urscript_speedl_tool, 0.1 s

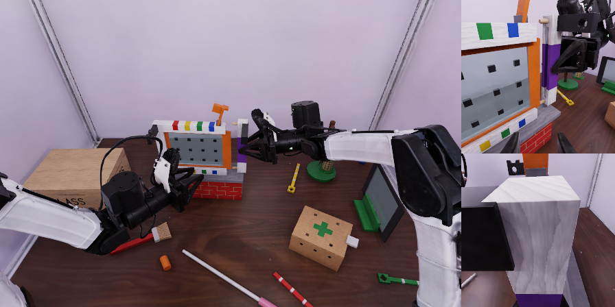R 29 456 575, -97 21 8, 8 -1 100, 22. L -98 470 483, 70 2 71, 71 0 -70, 34. Camera 663, -1 64 77, 100 1 0

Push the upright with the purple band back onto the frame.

speedl(in_tool([-0.019, -0.006, 0.016, 0.00, 0.00, 0.00]), a=5) # right
rq_move(255) # right
speedl(in_tool([0.000, 0.000, 0.000, 0.00, 0.00, 0.00]), a=5) # left
rq_move(164) # left
